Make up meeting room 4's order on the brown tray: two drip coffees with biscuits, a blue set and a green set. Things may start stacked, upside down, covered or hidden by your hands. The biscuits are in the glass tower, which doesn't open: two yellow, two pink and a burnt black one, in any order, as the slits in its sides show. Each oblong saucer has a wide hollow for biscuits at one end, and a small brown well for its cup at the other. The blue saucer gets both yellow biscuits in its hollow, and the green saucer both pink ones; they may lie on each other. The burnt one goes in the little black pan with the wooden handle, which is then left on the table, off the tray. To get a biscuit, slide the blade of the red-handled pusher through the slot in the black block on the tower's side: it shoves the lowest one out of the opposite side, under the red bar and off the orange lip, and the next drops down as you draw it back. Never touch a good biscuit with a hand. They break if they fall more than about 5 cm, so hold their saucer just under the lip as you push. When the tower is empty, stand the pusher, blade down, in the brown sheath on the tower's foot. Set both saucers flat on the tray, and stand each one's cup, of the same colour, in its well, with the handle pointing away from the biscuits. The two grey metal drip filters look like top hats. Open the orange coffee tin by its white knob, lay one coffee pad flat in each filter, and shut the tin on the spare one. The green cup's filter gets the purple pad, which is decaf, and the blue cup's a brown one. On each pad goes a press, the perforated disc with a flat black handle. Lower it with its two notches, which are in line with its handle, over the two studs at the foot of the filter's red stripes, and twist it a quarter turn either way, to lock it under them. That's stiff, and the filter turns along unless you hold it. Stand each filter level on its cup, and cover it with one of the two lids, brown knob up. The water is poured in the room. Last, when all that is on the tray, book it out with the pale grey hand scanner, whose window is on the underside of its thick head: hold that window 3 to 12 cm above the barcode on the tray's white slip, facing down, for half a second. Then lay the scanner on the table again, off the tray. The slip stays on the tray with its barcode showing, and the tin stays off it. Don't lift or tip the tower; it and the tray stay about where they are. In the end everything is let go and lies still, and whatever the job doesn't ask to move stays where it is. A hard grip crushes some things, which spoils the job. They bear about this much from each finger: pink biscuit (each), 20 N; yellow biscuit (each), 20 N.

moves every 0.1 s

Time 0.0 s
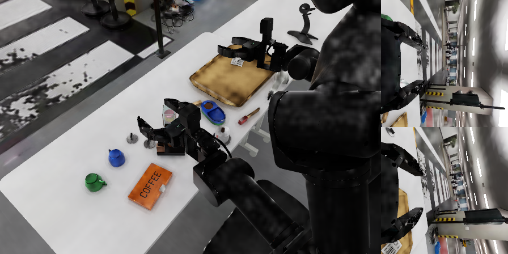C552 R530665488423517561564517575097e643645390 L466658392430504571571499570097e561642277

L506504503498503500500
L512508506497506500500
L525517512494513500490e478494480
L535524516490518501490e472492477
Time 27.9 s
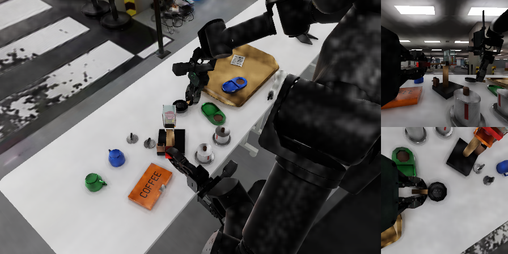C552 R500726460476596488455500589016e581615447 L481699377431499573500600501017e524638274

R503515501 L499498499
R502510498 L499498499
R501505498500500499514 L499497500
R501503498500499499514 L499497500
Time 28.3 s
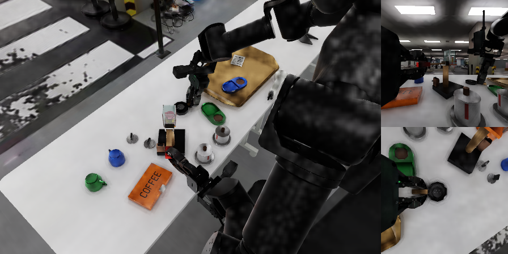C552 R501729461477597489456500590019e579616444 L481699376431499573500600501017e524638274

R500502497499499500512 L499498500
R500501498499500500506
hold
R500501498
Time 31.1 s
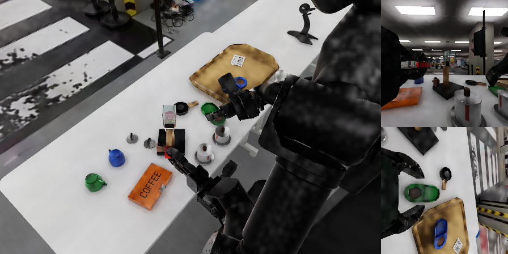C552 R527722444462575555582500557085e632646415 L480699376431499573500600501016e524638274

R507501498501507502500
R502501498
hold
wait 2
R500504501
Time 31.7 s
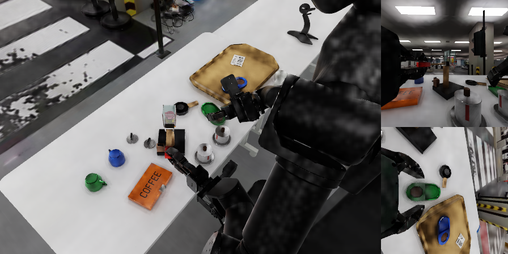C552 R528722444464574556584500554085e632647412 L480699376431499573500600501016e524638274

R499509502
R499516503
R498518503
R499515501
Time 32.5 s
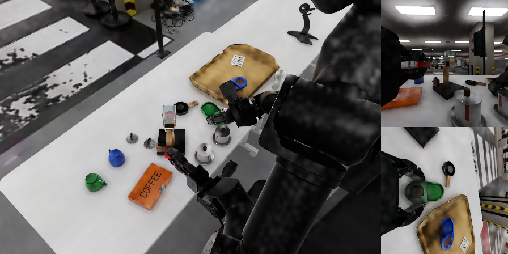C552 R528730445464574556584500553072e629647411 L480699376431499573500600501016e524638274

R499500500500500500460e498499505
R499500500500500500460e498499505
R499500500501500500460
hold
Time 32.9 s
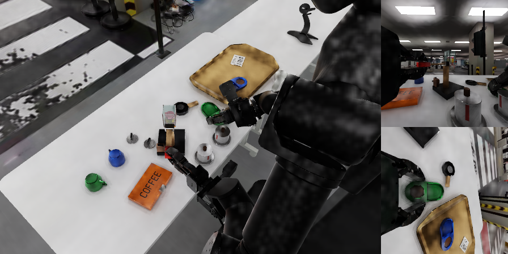C552 R527730445464574557585500553072e629647411 L480699376431499573500600501016e524638274

hold
hold
hold
hold
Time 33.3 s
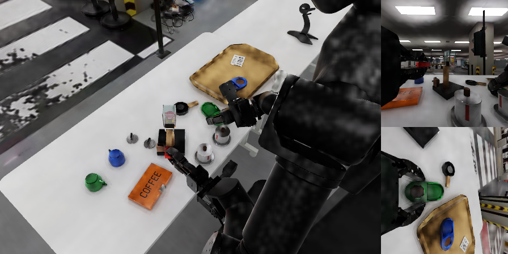C552 R527730444464574557585500553072e629647411 L480699376431499573500600501016e524638274

hold
R501498501
R501497501
R500493500
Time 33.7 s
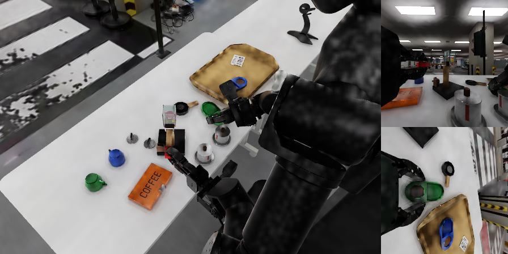C552 R527729445464574557585500553072e629647412 L480699376431499573500600501016e524638274

R499491500
R497488499500497500490
R495486498500495500490
R485481493500488500490
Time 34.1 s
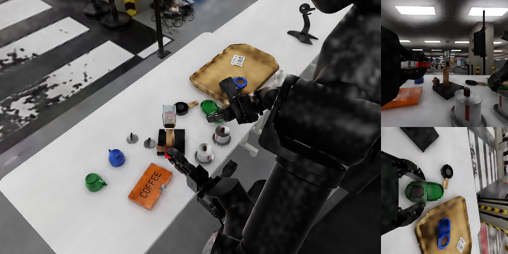C552 R526725443462575554581499558072e630646415 L480699376431499573500600501016e524638274

R475478488500481500490
R463473485500473501490
R456472481500467501490
R452469480501464502490
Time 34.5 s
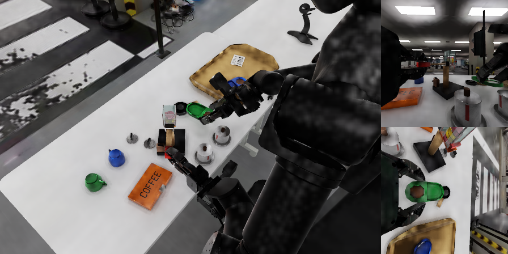C552 R512717435443576533551501586072e627642427 L480699376431499573500600501016e524638274

R451469480501463502490
R457473480501468501490
R463476481502473501490
R475484481502481501490
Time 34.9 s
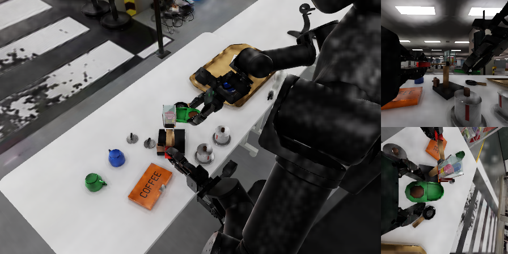C552 R497707425434575506511501599072e617636439 L480699376431499573500600501016e524638274

R483489483502489501490
R492495485500495500490
R496498488
R498499495
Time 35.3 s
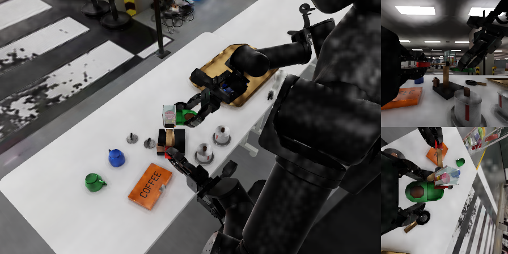C552 R494706421433575502504500600072e613635440 L480699376431499573500600501016e524638274

R499499497
hold
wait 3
R498498500500499500490 L500500503
R497496501 L500500506
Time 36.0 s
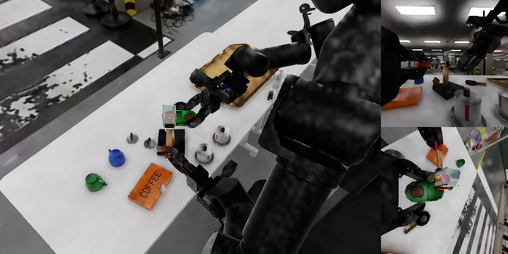C552 R494706420434575502503500600072e613635440 L480699377431499573500600501016e525638275

R495494503501498501490 L500500513
R494494503 L501500517
R496497502 L501500520
R498499501 L501501520
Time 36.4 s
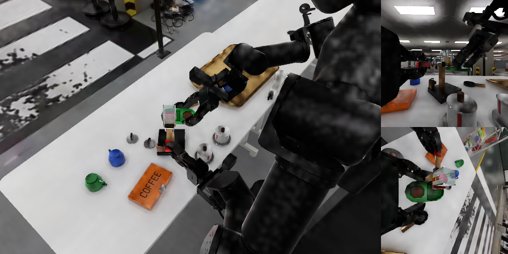C552 R492704421433574501502500600072e612634441 L481698384431498572500600502016e525641279

L501501519
L501501518
R499499501 L500502515
R500499503 L500502513
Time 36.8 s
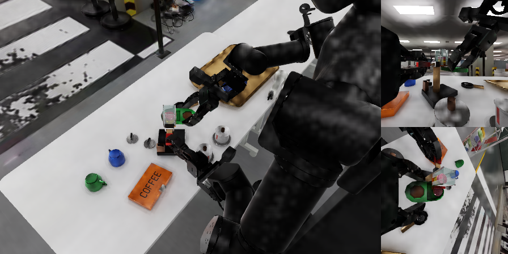C552 R492704421433574501501500600072e612634441 L481698390431498572499600502016e525643284

R500500507 L500502512
R500500512 L501502511
R500499511 L501502508
R499498509 L501502506
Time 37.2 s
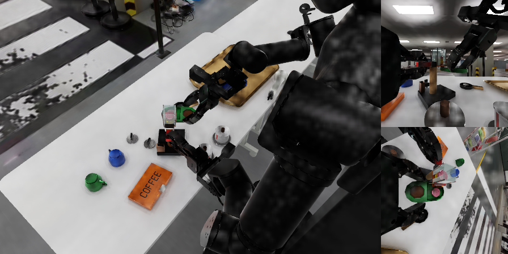C552 R492704424433574501501500600072e612633442 L481698394431498572499600502016e526644287

R499499504 L501502503
R499499503 L501502501
R500499503 L501502500
R500499502 L501502500
L501502500
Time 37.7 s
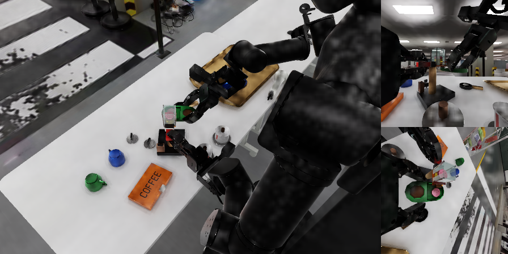C552 R492704425433574501501500600072e612633443 L481698395431498572499600502016e526644287

L501502500
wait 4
R500500503 L500501497
R500500505 L500501495
R501501511 L500501488
R502501516500501500490 L500501481
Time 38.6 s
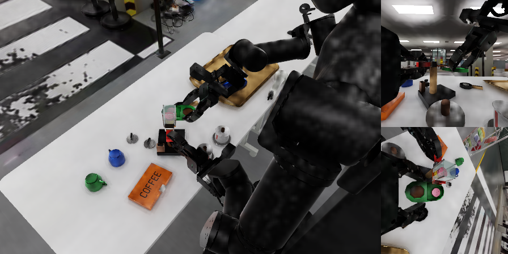C552 R492704427433574501501500600072e613633443 L481698392432498573499600502016e525643285

R510506520500508499490 L499501477
R517511519500514500490 L498501477
R529520513499522499490 L498501477
R538525511499527499490 L497501476
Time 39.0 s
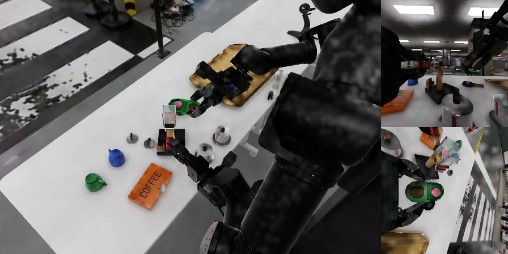C552 R500708436435574519526498596072e620636439 L481699384432499573500600502016e525641279

R541527507498529499490 L497500477
R542528507498530499490 L497500479
R542529508498530500490 L498499485
R543530509498530500490 L498499489
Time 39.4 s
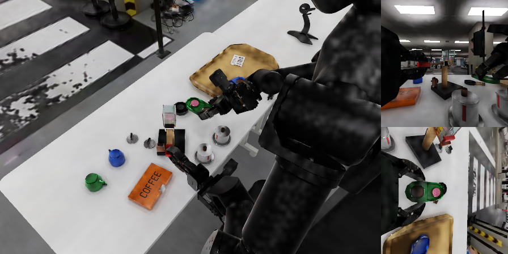C552 R516718442448573544565500576072e629643425 L481699378432499573500600501017e525639275

R539529507498527499490e509514457 L498498494
R532527505499523499490e502511461 L498498497
R522524503499516499490 L497497498
R514522501499509499490 L497497498
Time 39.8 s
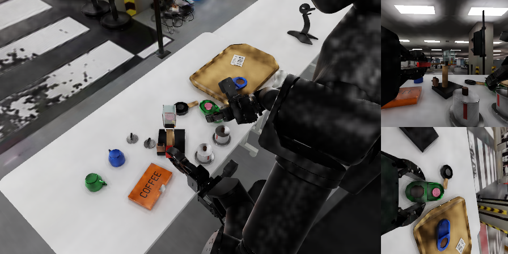C552 R526727445463574556583500555072e630647412 L481699377432499573500600501017e525638274

R506515501499504499490 L497497498
R503510499 L498497499
R501505499500500500514 L498498499
R499502499500499500514 L499498500
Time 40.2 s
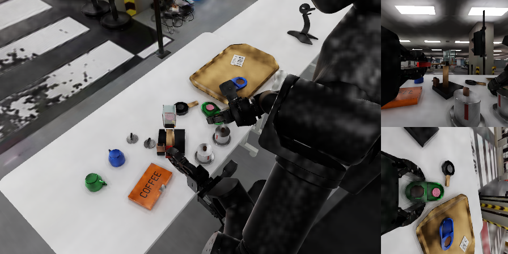C552 R528730445464574557585500553075e629647411 L481699376431499573500600501017e524638274

R499502498500499500512
R500502498500500500507
R500501498
R500501497e499499505
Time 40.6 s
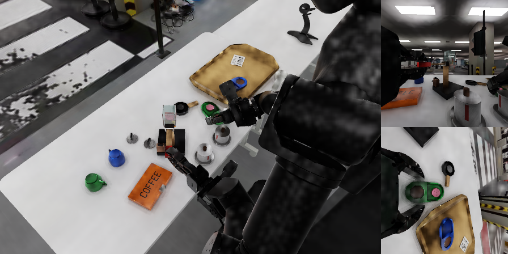C552 R527731445464574557585500553085e629647411 L481699376431499573500600501016e524638274

R500501498e499499505
hold
hold
hold
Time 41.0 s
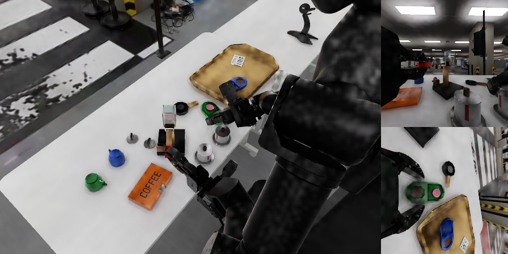C552 R527731445464574557585500553085e629647412 L481699376431499573500600501016e524638274

hold
R500499500
R500498500
R500494501
R500492500
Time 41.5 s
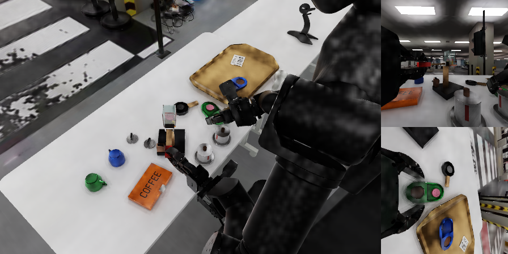C552 R527729445464574557585500553085e630647413 L481699376431499573500600501016e524638274

R502488503499496498500
R504485506499492497500
R509481520500484495500
R512481526499476493500
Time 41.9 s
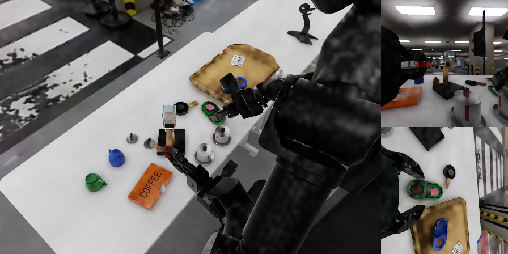C552 R530725447460578547574497568085e635642423 L481699376431499573500600501016e524638274

R519481542500469491500
R521483548499463489500
R525489553500463488500
R524493552500464489500
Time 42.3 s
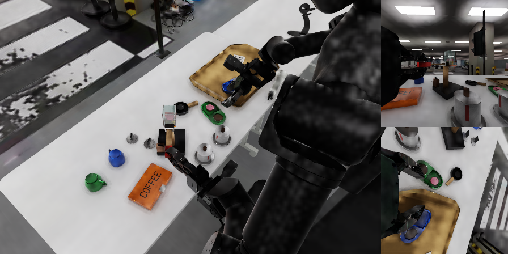C552 R539720464453586521528492596085e640625447 L481699376431499573500600501016e524638274

R526500548499466488500
R527501548500467488500
R525502546499467488500
R526504545499467488500
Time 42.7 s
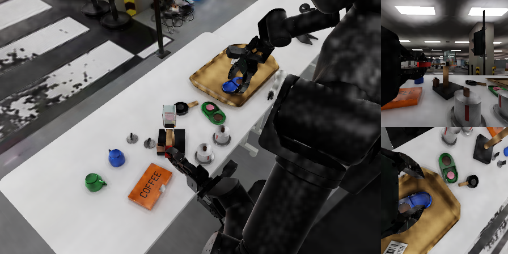C552 R549721481464593497476494597085e636613459 L481699376431499573500600501016e524638274

R523504542499471490500
R522505538499475491500
R514504526500482493500
R509503519500488495500
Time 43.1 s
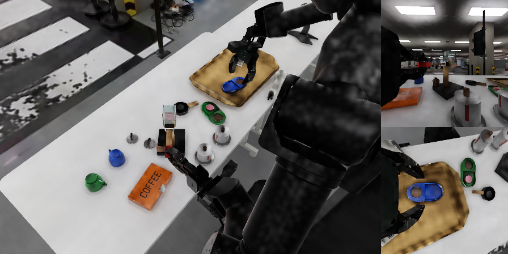C552 R556723493478596486446500584085e628611461 L481699376431499573500600501016e524638274

R503501508500494498500
R501501504
hold
hold
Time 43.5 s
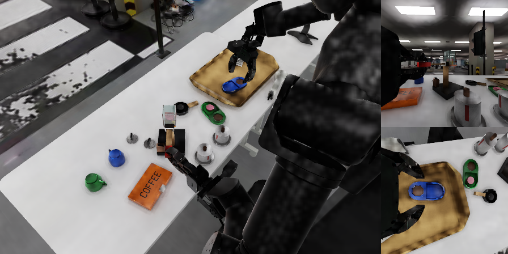C552 R557723495479597485443500582085e626611461 L481699376431499573500600501016e524638274

hold
R503505501500501500500
R505511501
R506518499499502500500
R505522498
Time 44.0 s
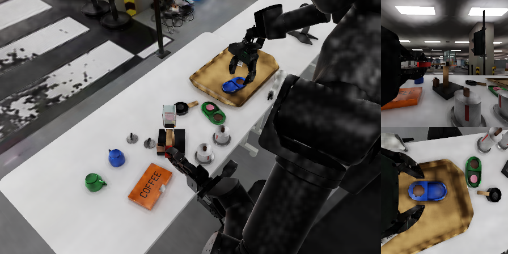C552 R558728495478597486445500583085e625613460 L481699376431499573500600501016e524638274

R504518499
R502512499
R501506500500501500460
R500503498500501500460
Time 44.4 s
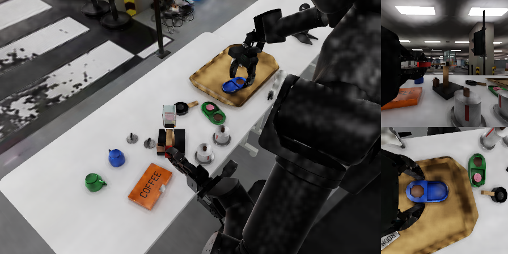C552 R559731496478597486445500584076e622615459 L481699376431499573500600501016e524638274

R501502498500500500460
R500501498500500500460
R501501499500500500460
R501501499500500500460
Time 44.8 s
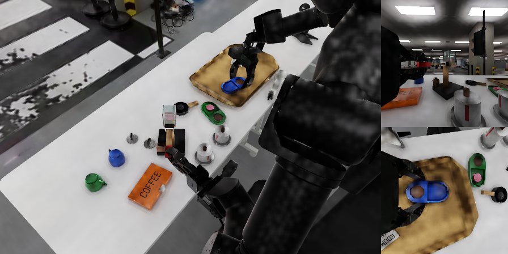C552 R558732495478597486446500584072e622615459 L481699376431499573500600501016e524638274

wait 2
R501499499
R501498499
R500494500
R499490501
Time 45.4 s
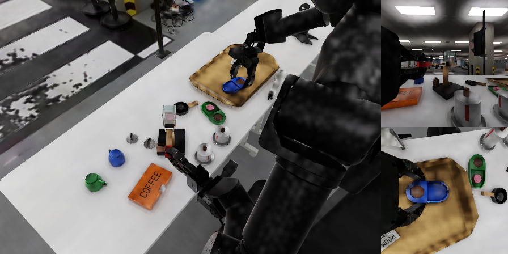C552 R559731495479597486445500584072e624615459 L481699376431499573500600501016e524638274

R496486499
R493482498
R482478491500499501490
R475476485500498501490
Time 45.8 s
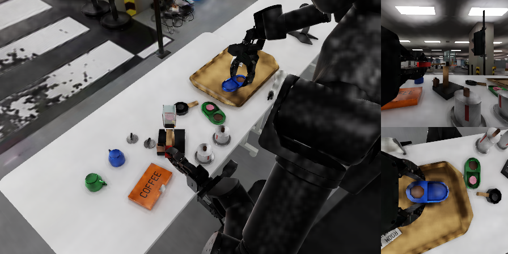C552 R557725492480597486445501584072e626612461 L481699376431499573500600501016e524638274

R463474473499497501490
R458473468500497501490
R452476463500496502490
R450480461500495502490
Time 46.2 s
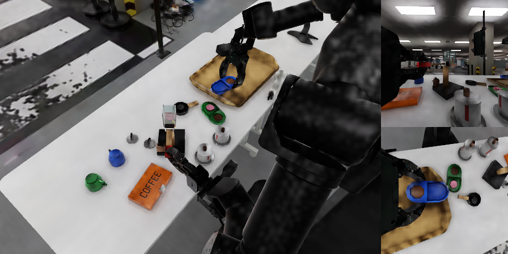C552 R542717479480597485442501582072e622611462 L481699376431499573500600501016e524638274

R450484461500495501490
R450485461500496501490
R450488460500496501490e466513489
R450489461500496501490e463513486
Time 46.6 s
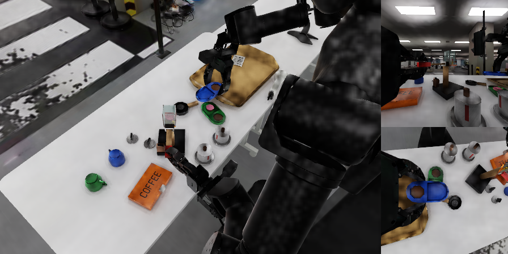C552 R523713463481597484438501578072e609615459 L481699376431499573500600501016e524638274

R450491458499497501490
R452492461500497501490
R452491462500496501490
R452491462500496500490
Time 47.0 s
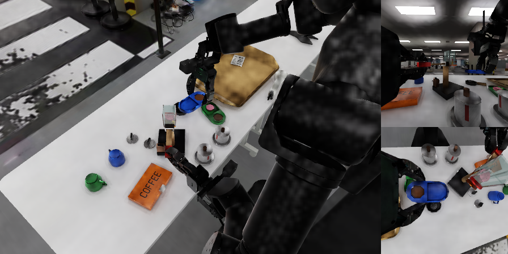C552 R505711446481597482434501575072e594618452 L481699376431499573500600501016e524638274

R457491464
R463491465501498501490
R475493472
R483494477500498500490
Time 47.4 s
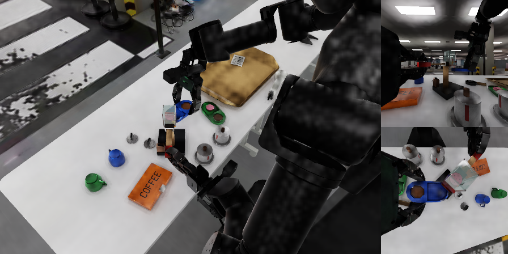C552 R492708432481597482432501573072e581618444 L481699376431499573500600501016e524638274

R491496486
R495497492
R498498498
R498498499
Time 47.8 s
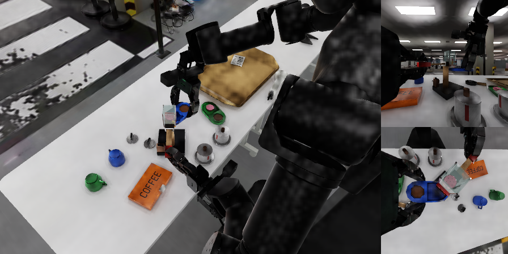C552 R491708429482597481431501573072e579618442 L481699376431499573500600501016e524638274

R498498500
R498498500
R498498500
R499498500
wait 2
